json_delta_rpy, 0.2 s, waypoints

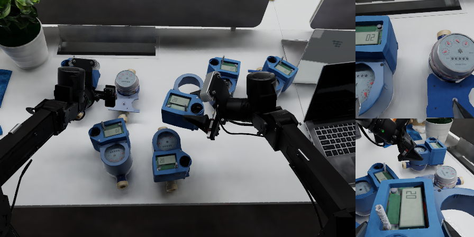R 404 -48 232, 26 90 -35, 96 -28 0, 69. L 506 232 138, 75 -5 -66, -7 -100 0, 87. Camera -1 0 871, 50 -2 -87, 3 -100 4

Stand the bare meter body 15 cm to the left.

{"right": {"position": {"x": 47.5, "y": 47.2, "z": 5.2}, "rotation": {"roll": 0.9, "pitch": -1.3, "yaw": 1.8}, "grip": 0.55}, "left": {"position": {"x": -20.2, "y": 43.8, "z": 9.6}, "rotation": {"roll": 0.1, "pitch": -0.6, "yaw": -0.8}, "grip": 1.00}}
